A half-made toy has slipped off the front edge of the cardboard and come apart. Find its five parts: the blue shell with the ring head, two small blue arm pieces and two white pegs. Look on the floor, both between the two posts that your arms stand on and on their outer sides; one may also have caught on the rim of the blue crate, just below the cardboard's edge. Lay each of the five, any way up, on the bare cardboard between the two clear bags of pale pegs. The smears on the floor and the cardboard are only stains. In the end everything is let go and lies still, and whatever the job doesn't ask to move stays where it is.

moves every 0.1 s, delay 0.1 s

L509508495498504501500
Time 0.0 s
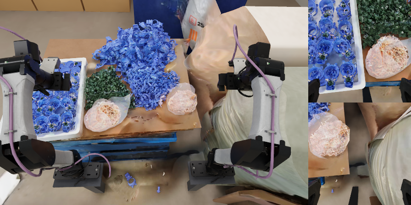C557 R584647371500588547600499501090 L404648368498589546600500504090

L518516490496508502500
L526524485494512504500
L528523484495514505500
L525520485497513505500
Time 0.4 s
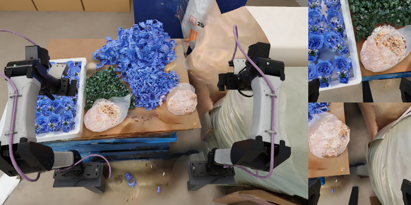C557 R584647371500588547600499501090 L411655364501592539600500495090

L524520487497513505494
L524521487497514505494
L524522487498514505500
L524524486498514505493
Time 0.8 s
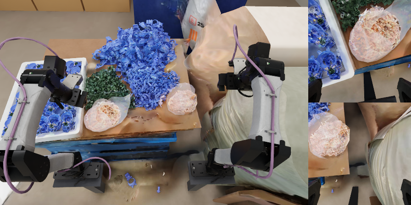C557 R584647371500588547600499501090 L420663358504595531598503479084

L524524486498514505493
L524523487498514505500
L524523488498514504493
L523524487498513504493
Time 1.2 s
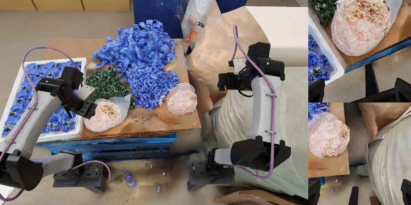C557 R584647371500588547600499501090 L429673352504597524592505461077

L522524487499512504500
L523525487499512503493
L524525487499512503493
L523524488499512503500
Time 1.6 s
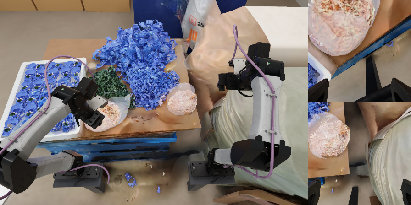C557 R584647371500588547600499501090 L437682345503598517584507445068

L523525487499512503500
L524527487499512503500
L523527487498512503500
L523527487498512502500
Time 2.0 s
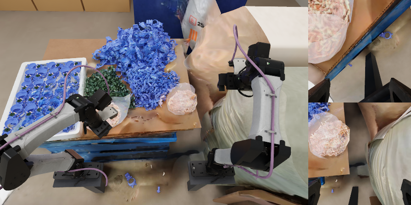C557 R584647371500588547600499501090 L445691339502599512573507432066

L524528486499512502500
L524528485499512502500
L524529484499513502500
L523529485499513502500
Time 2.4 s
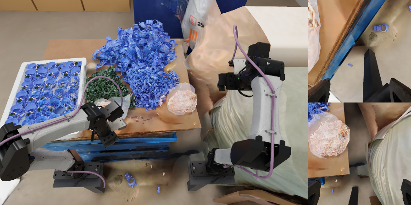C557 R584647371500588547600499501090 L452701332500600508560506420066

L522528485499512501500
L522530484499513501500
L522531483499513501500
L521531483499513501500
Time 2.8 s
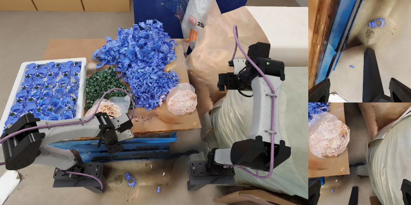C557 R584647371500588547600499501090 L457711325497600505545506411066

L520532483499514500500
L520534483499514500500
L519533484498514500500
L517536485498515500500
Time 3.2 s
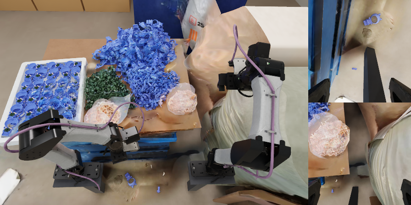C557 R584647371500588547600499501090 L462722319494600504530505405066

L517537486498516499500
L515537485498517499500
L514539487498517498500
L514540489498518498500
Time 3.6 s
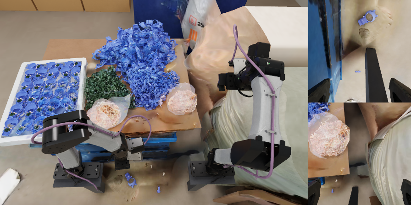C557 R584647371500588547600499501090 L465734314491600502515504401066

L513540490498518498500
L512541492498518497500
L511542493498519497500
L510542494498519497500
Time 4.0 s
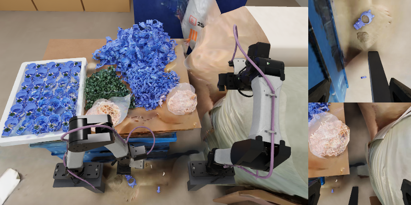C557 R584647371500588547600499501090 L467747311491600502498502400066

L508543495498519497500
L510543497498519496500
L511544499498519495500
L511544500498520495500
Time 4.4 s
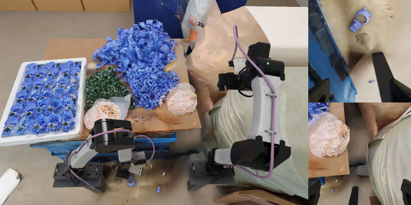C557 R584647371500588547600499501090 L465762310489599501481499402066

L509545500498520495500
L507545501498520496500
L507530500498515496500
L505530501498515496500
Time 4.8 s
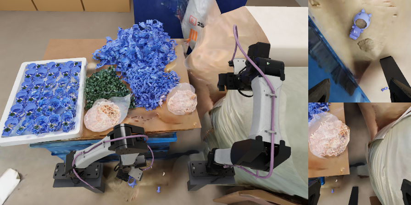C557 R584647371500588547600499501090 L466776310491600502464498407066

L503533502498516496500
L497544501497517498500
L496532500497513499500
L497531500497514498500
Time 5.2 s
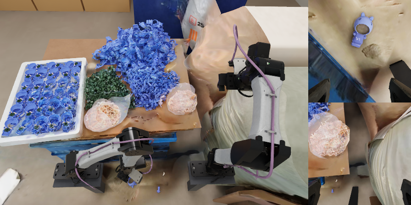C557 R584647371500588547600499501090 L466787311494600502451499413066

L497534501497515498500
L493544500497516499500
L492533499498513500500
L491531498498513500500
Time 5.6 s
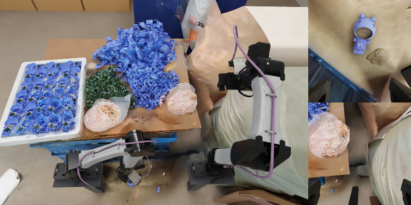C557 R584647371500588547600499501090 L466799312496600502440499420066

L492534499497513499500
L490540499497513499500
L487532498497511500500
L489526496497509500500
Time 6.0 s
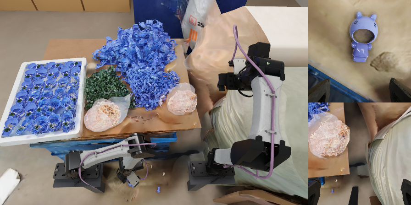C557 R584647371500588547600499501090 L464810313497600502432499427066

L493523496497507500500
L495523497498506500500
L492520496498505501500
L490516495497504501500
